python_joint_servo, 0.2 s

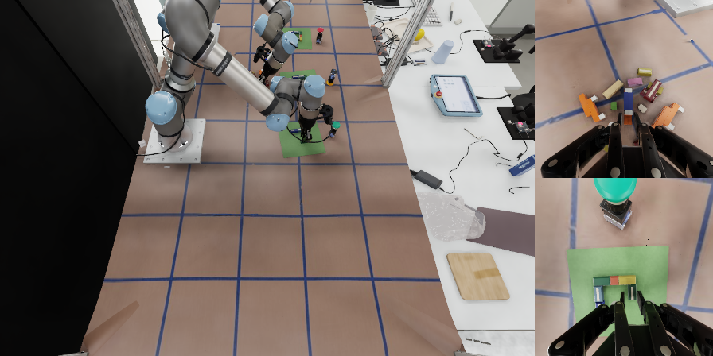R joints 77 -66 108 -133 -90 -20, 577 -368 30, 0 0 -100, 13 -99 0, 27. L joints -120 -123 -93 -83 86 -188, 365 -13 26, -47 18 -87, 36 93 0, 25. Camera 416 -1107 1033, 0 47 -88, 100 1 0
right.servo_j([1.350, -1.149, 1.893, -2.326, -1.578, -0.346])
right.gripper.move(0.027)
left.servo_j([-2.098, -2.149, -1.619, -1.444, 1.505, -3.287])
left.gripper.move(0.025)

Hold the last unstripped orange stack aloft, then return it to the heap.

right.servo_j([1.387, -1.314, 1.936, -2.241, -1.545, 0.111])
right.gripper.move(0.032)
left.servo_j([-2.098, -2.160, -1.626, -1.427, 1.505, -3.287])
left.gripper.move(0.024)
